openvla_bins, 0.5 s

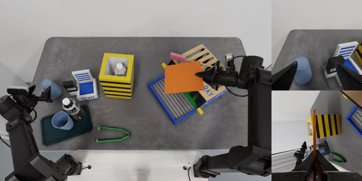R 251 -63 664, -84 -20 51, 33 55 76, 4. L -438 -12 765, 9 -65 75, 100 5 -8, 74. Camera 893, 0 -43 -90

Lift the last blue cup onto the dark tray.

128 128 128 128 128 128 0 110 137 166 116 121 121 234
